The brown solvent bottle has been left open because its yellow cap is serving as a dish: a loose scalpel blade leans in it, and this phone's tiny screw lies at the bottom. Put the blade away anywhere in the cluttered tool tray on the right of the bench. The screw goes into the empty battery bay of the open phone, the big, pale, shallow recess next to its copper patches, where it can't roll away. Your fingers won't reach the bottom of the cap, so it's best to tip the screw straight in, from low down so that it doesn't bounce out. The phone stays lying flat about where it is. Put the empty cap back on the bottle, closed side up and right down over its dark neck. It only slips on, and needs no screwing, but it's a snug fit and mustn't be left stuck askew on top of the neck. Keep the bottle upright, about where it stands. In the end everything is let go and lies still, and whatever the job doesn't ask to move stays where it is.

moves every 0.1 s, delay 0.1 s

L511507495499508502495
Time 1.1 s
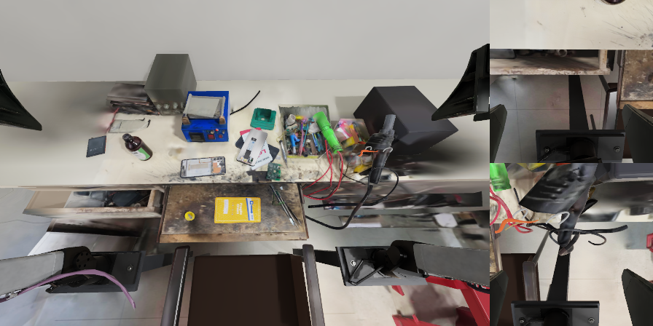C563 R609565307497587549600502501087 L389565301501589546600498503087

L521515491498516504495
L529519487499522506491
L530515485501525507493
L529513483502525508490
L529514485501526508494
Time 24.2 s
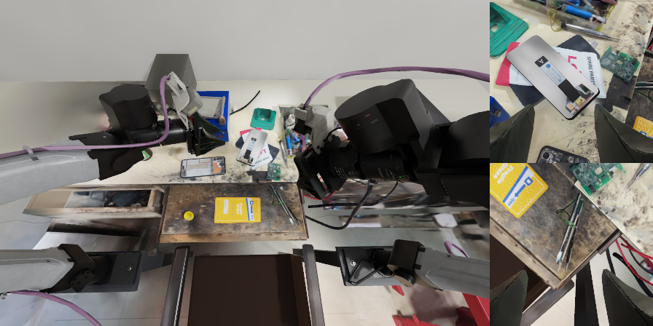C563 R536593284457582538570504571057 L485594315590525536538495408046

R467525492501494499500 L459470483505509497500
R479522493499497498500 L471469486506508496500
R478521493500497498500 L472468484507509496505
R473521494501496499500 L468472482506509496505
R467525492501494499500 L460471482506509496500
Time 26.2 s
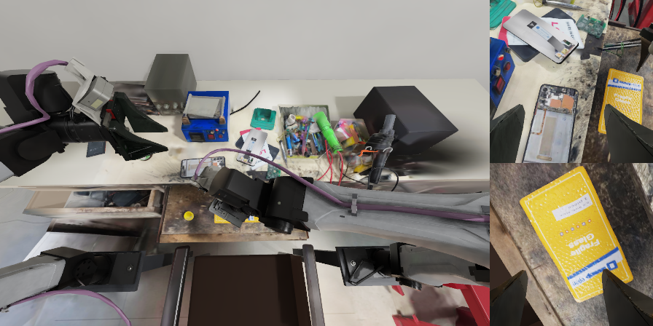C563 R490626274448582524542501591057 L453583306595521522524491403059

R454513491502489504500 L498476497508502497500
R467512490501491502500 L497476497508502497500
R468512491501491502500 L497477496507502497500
R462511492501491503500 L497477496507502497500
R455514491501490503500 L497477496507502497500
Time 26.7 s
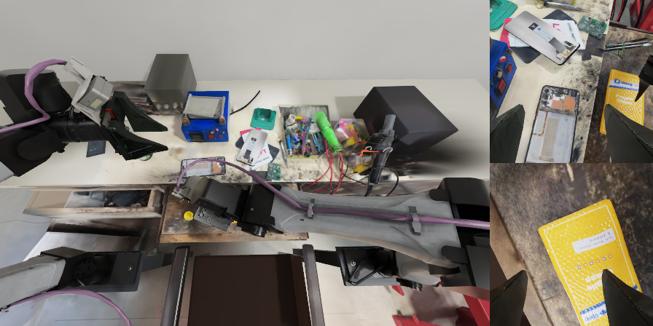C563 R477632272444580520533500594057 L454583306595521522524492403059

R467512490500491502500 L497477496507502497500
R468514493500493502500 L497477496507502497500
R464515498501494503500 L499480497507502498500
R460518499501495503500 L500486499505501499500
R470517497500495501500 L500493500
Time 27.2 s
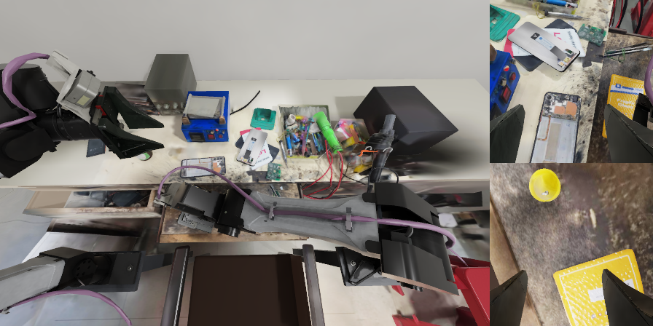C563 R464641271442580517527499596057 L453578305596518521522497403059

R474514498500496501500 L499497500
R476510499500497502500 L500497500
R477509500500497502500 L500497500
R481510499 L499498501
R483510498 L499498501
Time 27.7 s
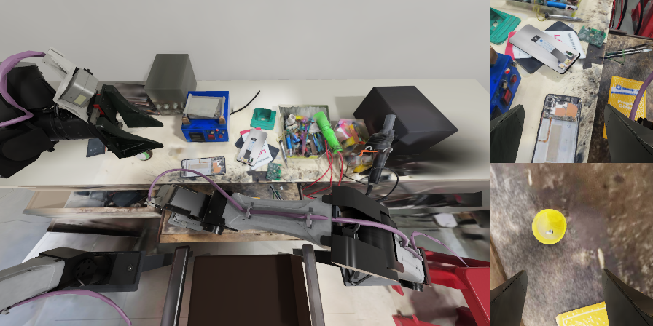C563 R457646272441579516526499597057 L453578305596518521522497403059

R485508498 L500498501
R487507497 L500498501
R488506497 L499498501
R488506497 L499498501
R488507497 L500498501
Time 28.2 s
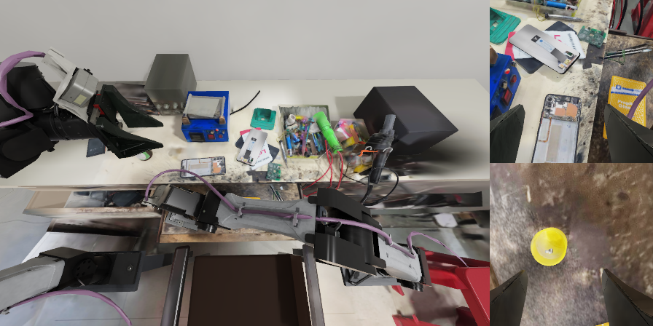C563 R453649273441579516525499597057 L453578305596518521522497403059

R490505497 L500498501
R492503496 L499498501
R494501496 L499498501
R494501496 L500498501
R494501496 L500498501
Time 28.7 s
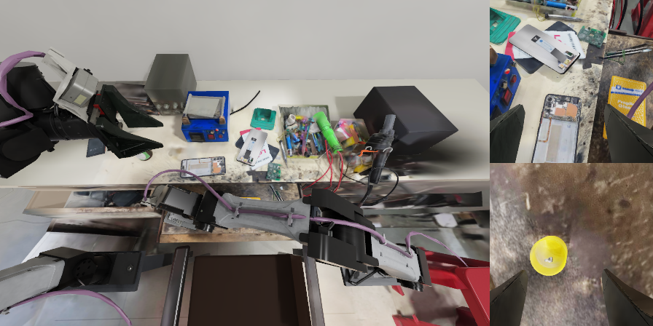C563 R452650273441579516525499597057 L453578305596518521522497403059

R494501496 L499498501
R494501495 L499498501
R494501496 L500498501
R494501496 L500498501
R494501496 L499498501
R494501496 L499498501
R495502495 L500498501
R496502496 L500498501
R497502496 L499498501
R497502496 L499498501
R497502496 L500498501
R497502496 L500498501
R497502496 L499498501
R497501497 L499498501
R498500498 L500498501
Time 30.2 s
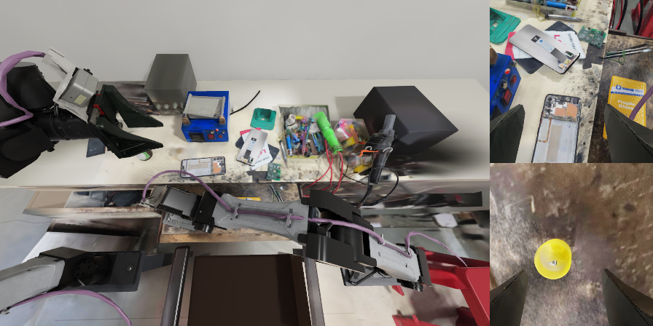C563 R451650272441579515524500597057 L453578305596518521522497403059

L500498501
L499498501
L499498501
L500498501
L500498501
L500498501
L499498501
L499498501
R497504499 L500498501
R495508497 L500498501
R495511496 L500498501
R496511495 L499498501
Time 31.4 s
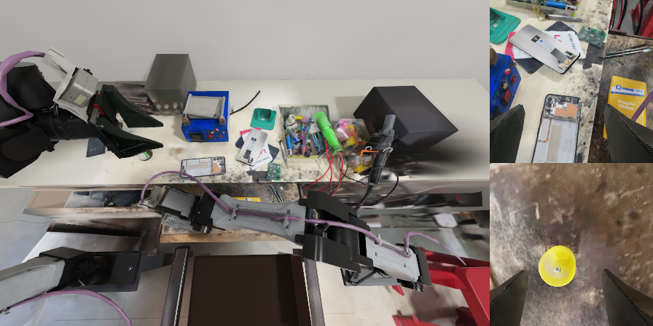C563 R450651272440579514523500597057 L453578305596518521522497403059

R497507497 L499498501
R498505499500501500491
R498505500500502501491
R499507501500502501495
R500508501
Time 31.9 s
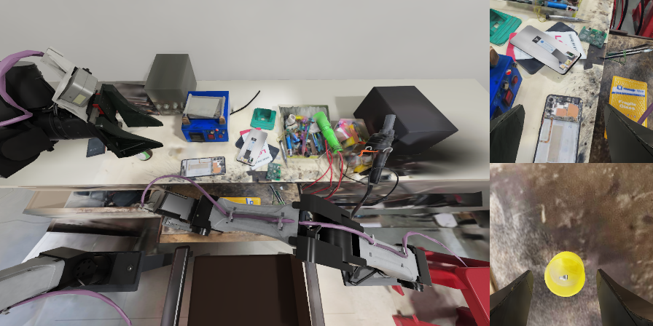C563 R448654270440579514522500598048 L453577306596518522522498403059

R502508500
R503508500
R503507500
R503506500
R503506500500501499460
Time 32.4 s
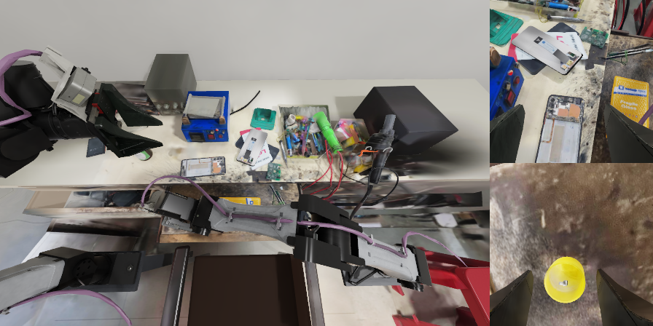C563 R448655270440579514522500598048 L453577306596518522522499403059

R503505500500502499460
R503505500500502499470
R503505500500501499472
R503505500500501499472
R503505500500501499472
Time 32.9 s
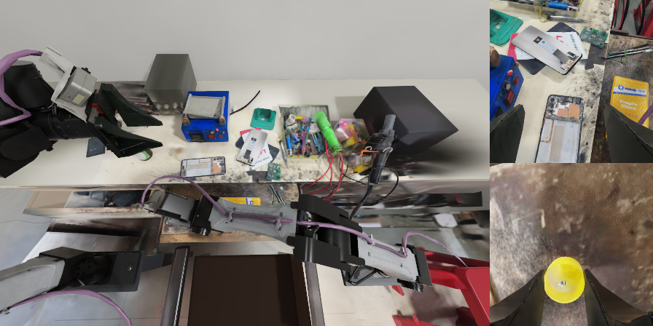C563 R448655271440578514522500598029 L453577306596518522522498403060

R503505500
R503505500
R503505500
R503505500
R503505499
R503505499
R503505499
R503505499
R504505499
R503505499
R504505499
R504505499
R504505499
R504504499
R504505499
R504505499
R504504499
R504505499
R504504499
R504504499
R504505499
R504504499
R504504499
R504504499
R504505499
R507490498497504501490
R510475498494507504490
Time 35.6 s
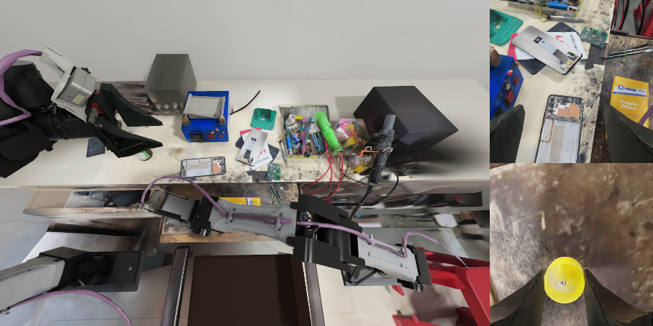C563 R448655271439578515523500597029 L453577306596518522522498403060

R513461497492509505490
R508460499493508506490
R506447505492510512490
R506435510490513516490
R502437508492510515490
